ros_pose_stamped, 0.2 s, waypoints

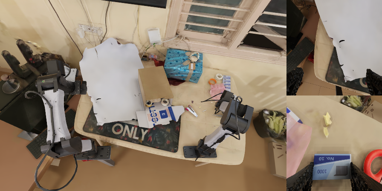R 300 -581 16, 26 -64 -72, -92 -38 0, 53. L 274 379 299, 45 0 -89, 2 -100 1, 94. Camera -152 44 977, 50 -2 -87, -1 -100 2
right_pose: {position: {x: 0.2996, y: -0.5807, z: 0.0155}, orientation: {x: 0.771, y: -0.516, z: 0.309, w: 0.208}}
right_gripper: {position: 0.0528}
left_pose: {position: {x: 0.2738, y: 0.3788, z: 0.2993}, orientation: {x: 0.973, y: 0.013, z: 0.230, w: 0.003}}
left_gripper: {position: 0.0940}

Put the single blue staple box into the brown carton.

right_pose: {position: {x: 0.3201, y: -0.5209, z: 0.0855}, orientation: {x: 0.780, y: -0.428, z: 0.415, w: 0.190}}
right_gripper: {position: 0.0467}
left_pose: {position: {x: 0.2738, y: 0.3787, z: 0.2995}, orientation: {x: 0.973, y: 0.013, z: 0.230, w: 0.003}}
